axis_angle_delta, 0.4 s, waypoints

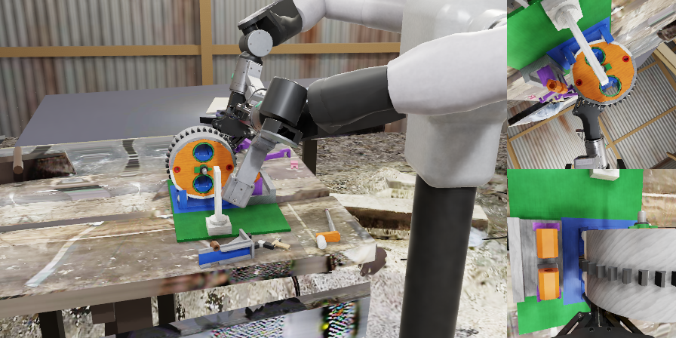R 478 -100 98, 30 24 -92, 93 13 34, 0. L 430 99 228, 14 -94 -30, 90 -1 44, 57. Camera 489 1137 531, -6 -93 -36, -100 6 0

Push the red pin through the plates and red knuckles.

right position: -0.1 -0.6 0.3; rotation: 0.47 0.27 0.84 0.4
left position: 0.0 0.0 0.0; gripper: 5.6
